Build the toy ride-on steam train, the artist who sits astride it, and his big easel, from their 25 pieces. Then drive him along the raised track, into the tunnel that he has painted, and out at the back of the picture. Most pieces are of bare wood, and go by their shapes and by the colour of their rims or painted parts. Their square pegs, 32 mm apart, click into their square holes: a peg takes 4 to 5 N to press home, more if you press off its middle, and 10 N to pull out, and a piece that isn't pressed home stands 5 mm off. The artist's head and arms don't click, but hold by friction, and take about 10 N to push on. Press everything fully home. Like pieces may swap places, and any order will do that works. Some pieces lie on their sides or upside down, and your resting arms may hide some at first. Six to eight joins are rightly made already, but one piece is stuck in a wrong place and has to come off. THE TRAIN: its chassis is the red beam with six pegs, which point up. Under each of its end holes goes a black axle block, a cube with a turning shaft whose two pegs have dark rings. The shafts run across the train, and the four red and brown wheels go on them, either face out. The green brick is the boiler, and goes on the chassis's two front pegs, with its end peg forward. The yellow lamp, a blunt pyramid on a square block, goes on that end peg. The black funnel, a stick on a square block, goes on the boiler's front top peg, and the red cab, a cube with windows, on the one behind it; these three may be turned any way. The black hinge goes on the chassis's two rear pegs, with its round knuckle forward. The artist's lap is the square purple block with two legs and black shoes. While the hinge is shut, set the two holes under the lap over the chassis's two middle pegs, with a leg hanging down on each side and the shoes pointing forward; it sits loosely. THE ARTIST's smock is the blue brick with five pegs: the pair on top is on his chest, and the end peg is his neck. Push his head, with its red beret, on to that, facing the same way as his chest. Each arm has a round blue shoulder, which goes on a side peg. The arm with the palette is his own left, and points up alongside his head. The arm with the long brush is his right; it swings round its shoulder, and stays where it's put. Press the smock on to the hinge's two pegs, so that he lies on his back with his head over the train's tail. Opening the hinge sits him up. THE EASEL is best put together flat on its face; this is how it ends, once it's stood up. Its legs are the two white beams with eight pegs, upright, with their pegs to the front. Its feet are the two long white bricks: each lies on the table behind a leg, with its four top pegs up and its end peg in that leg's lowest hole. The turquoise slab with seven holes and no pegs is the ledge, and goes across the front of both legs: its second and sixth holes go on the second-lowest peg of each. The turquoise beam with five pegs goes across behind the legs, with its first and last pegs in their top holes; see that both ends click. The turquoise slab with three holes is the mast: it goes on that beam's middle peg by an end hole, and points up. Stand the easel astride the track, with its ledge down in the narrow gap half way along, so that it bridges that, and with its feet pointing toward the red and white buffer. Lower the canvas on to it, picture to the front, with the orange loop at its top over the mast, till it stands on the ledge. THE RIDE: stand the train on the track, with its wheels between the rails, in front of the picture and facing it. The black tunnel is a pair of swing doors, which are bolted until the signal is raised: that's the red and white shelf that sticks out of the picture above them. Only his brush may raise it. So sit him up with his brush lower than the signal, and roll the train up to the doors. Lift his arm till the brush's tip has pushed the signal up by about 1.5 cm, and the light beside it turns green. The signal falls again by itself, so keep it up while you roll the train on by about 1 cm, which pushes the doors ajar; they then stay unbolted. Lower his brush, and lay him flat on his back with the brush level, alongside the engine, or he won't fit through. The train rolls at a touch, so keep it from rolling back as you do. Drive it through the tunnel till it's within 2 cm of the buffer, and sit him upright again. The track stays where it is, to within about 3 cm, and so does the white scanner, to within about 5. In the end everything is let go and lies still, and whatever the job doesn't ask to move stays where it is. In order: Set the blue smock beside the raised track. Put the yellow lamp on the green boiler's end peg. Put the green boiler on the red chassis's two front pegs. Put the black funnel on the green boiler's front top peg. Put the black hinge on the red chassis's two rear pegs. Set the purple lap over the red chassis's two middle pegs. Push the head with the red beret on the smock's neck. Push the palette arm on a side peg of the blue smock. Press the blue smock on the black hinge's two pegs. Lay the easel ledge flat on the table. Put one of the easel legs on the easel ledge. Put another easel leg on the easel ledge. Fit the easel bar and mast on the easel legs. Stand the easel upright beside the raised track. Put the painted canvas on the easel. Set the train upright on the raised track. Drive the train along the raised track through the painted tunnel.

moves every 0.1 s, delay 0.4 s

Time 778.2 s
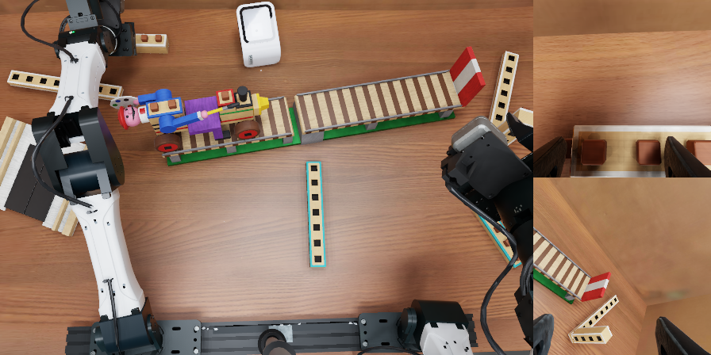C571 R569626309500541591557425534058 L417716407499576565600501500057

L501502500500500500460
L501502499
L501502499
L501502499
L501502500
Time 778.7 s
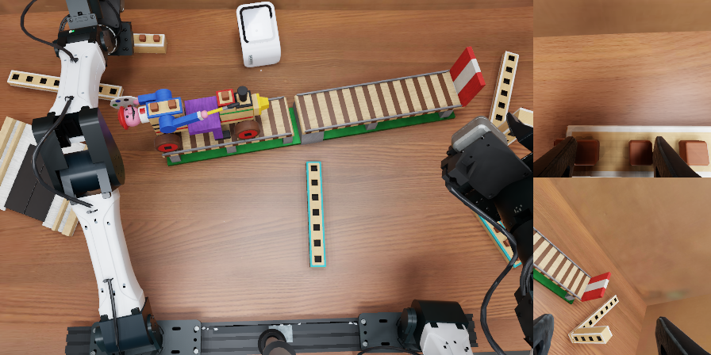C571 R569626309500541591557425534058 L417716407500576564600501500045

L502502499
L502502500
L501502499
L501502499
L501502499
L501502499
L501502500
L502502499
L502502500
L501502499
L501502499
L501502499
L502502500
L502502500
L501502500
L501502500
L501502500
L501502500
L501502500
L501502500
L501502500
L501487499
L501472499
L511462497501502498490
L521454498504504497490
L531451495505505495490
L530447497506505496490
L533439493507506495490
L534439489506506494490
L535442485505506493490
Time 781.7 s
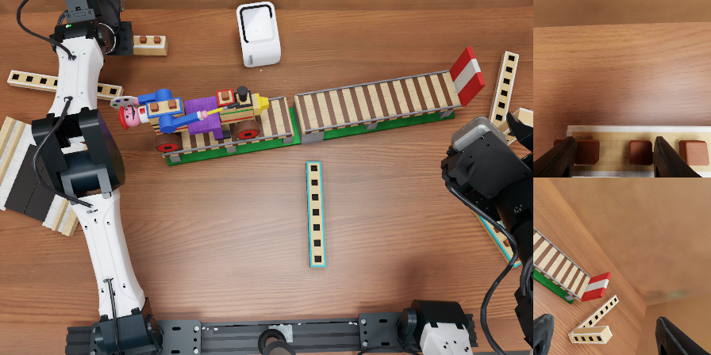C571 R569626309500541591557425534058 L420714404503580560600498498045

L530450488504505494490
L532452485504506494490
L533452482504506494490
L536448479504507493490
L531451483504506494490
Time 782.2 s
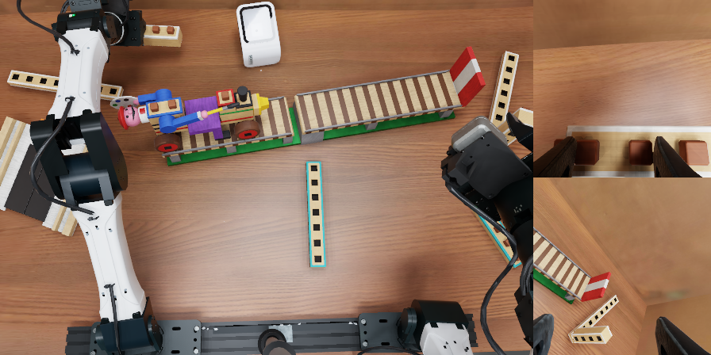C571 R569626309500541591557425534058 L431699402511577563599493491045

L531450481504506494490
L532453477504506493490
L536452474503507492490
L531456478503506493490
R491505499501497504500 L531455477504506493490
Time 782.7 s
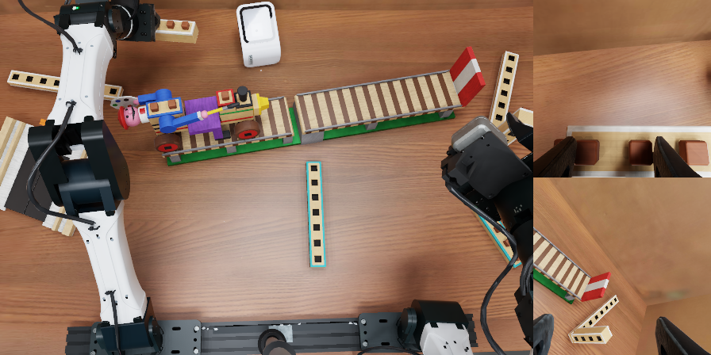C571 R569626309500541591557425534058 L440689398520576562598487484045

R482509498503495508500 L532457472503506493490
R475513496503493512500 L535456468502507493490
R478510496502495512500 L530459473503506493490
R479509494502495513500 L530459472503506493490
R478510493503495515500 L530462467502507492490
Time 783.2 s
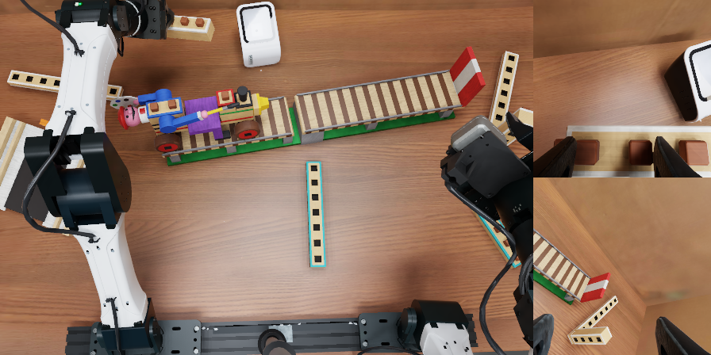C571 R568628309497540591557426534058 L450680391529574561596480478045

R475515493502494516500 L533462463501508492490
R480511494501495513500 L529464469502507493490
R481511493500495513500 L529464467502507493490
R480512492500495514500 L529467463501507492490
R476515490500493516500 L532467458500508491490
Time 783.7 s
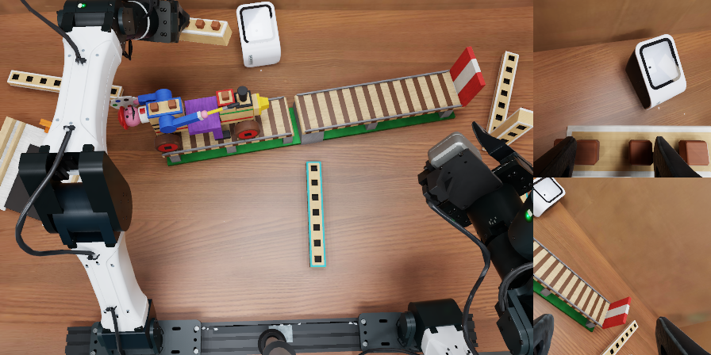C571 R558632307482534592564433537058 L460671383539572558592474471045

R482511492500495513500 L527469464501507492490
R484512492499496513500 L527470462501507492490
R482512491498495514500 L528474459501508492490
R479515489498493515500 L531475454500509492490
R484511492498495513500 L526476461500508493490
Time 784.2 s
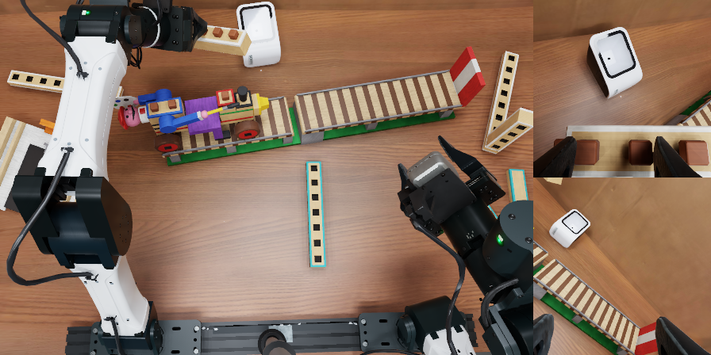C571 R550638305469530590570443543058 L470663373548569554587467464045

R484512490497495513500 L525478460500508492490
R482512489497494514500 L525482456499508491490
R480515487497493515500 L528485450498510491490
R486511490497495512500 L524483459500508492490
R486512490496495512500 L523486459500509492490
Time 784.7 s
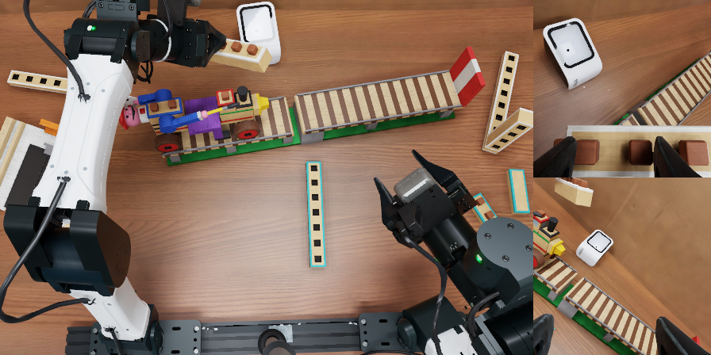C571 R543643302457525587573454550058 L478657362557566549582461457045

R485512489496494513500 L523491455499509491490
R482516486495492514500 L526495451499511491490
R486512489496494512500 L521492459500509492490
R486512488495494512500 L519496459500509492490
R484513486495493513500 L518502457499509492490
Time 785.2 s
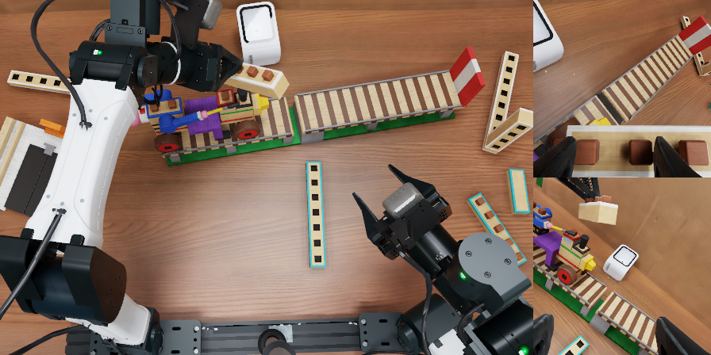C571 R536648298445520581574466558058 L486657348566564540574453452045

R483515485494492513500 L520508453497510492490
R488512489494494511500 L517504460498509492490
R489508497495497508500 L513504465499508493490
R488504502497498506500 L510504469500507494490
R488505504497498504500 L510504470500506494490
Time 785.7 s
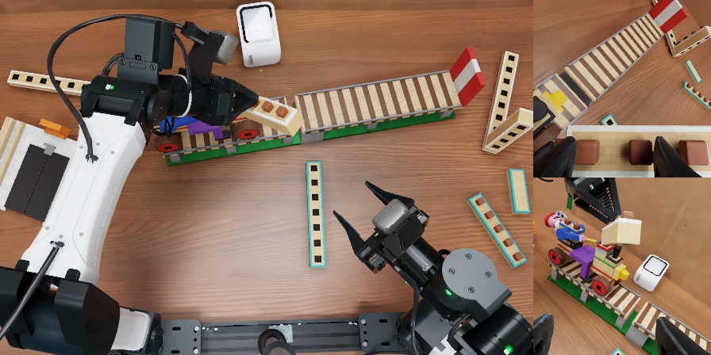C571 R529654293434515574571479568058 L493661335574560531566447447045

R490509506496499501500 L509503473500506495490
R491508505497499501500 L508501476500505495490
R492506503 L507500479500505495490
R493506502 L506499479500504496490
R494505501 L506498480501504496490
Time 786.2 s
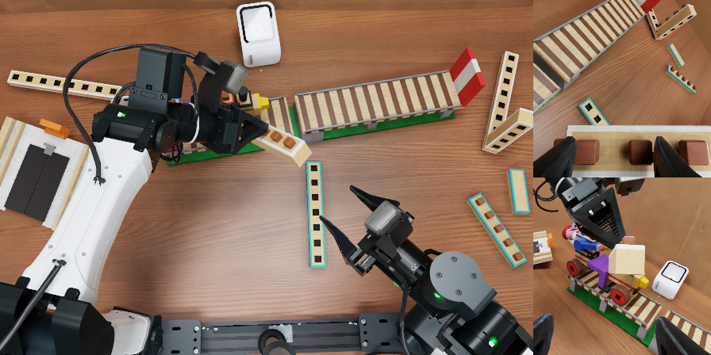C571 R525656294431512571570486570058 L497666327578557524560442445045

R494505502 L506498480501504496490
R494505502498499501500 L505498481501504496490
R495505502 L505498482501504496490
R497504500 L504496485501503496490
R498503499 L504494486501503496490
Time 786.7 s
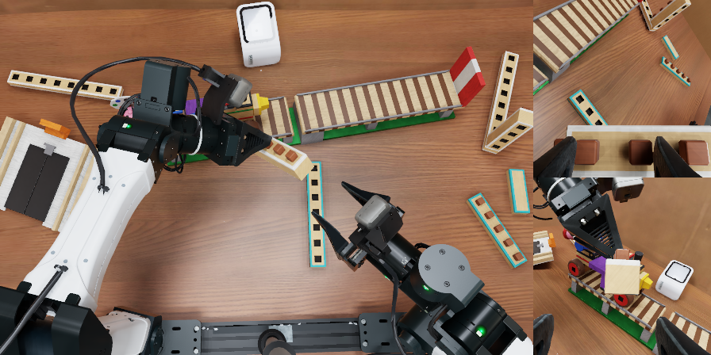C571 R523657295430512571569487571058 L498668323580556522557441444045

R499502499 L503493487502503497490
R498502499 L503494488502502497490
R498502499 L503494488502502497490
R499502499 L503494487501502497490
R499502499 L503494487501502497490
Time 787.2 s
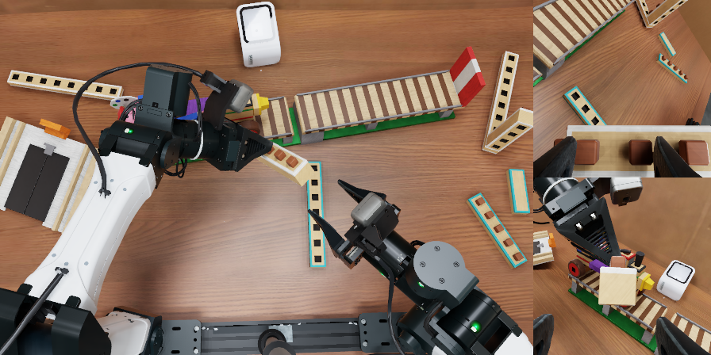C571 R522657296430513571569487571058 L498669322580556520556440444045

R499502499 L503494487501502497490
R498502499 L503494488501502497490
R498502499 L503494488501502497490
R499502499 L503494488501503497490
R499502499 L503495488501503497490
R499502499 L503494488501503497490
R499502499 L503495488501502498490
R499502499 L503495488501502498490
R499502499 L503495488501502498490
L502495489501502498490
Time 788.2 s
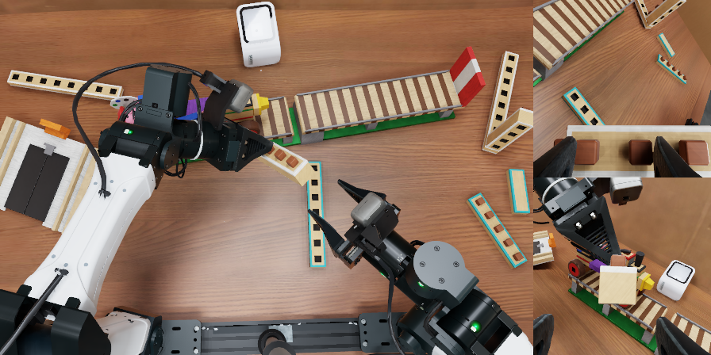C571 R522657296430513571569487571058 L499669322581555520556439443045

L502495489501502498490
L502495489502502498490
L502495489502502498490
L502495489501502498490
L502495489501502498490
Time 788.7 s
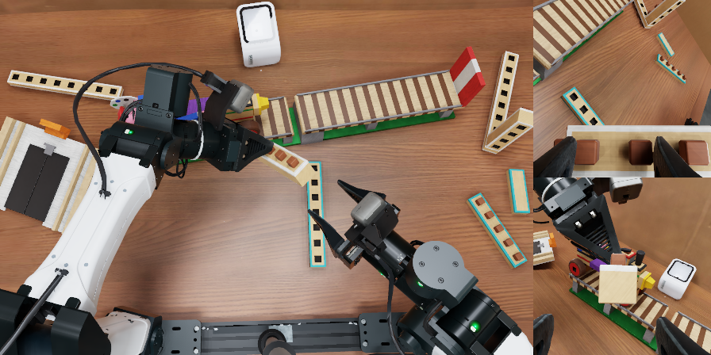C571 R522658296430513570569488571058 L499669322581555520556439443045

L502495489501502498490
L502495489501502498490
L502495489502502498490
L502495488501502497490
L502496489501502497490
L502497490501502497490
L503497491501502498490
L502498496
L501499500500500499490
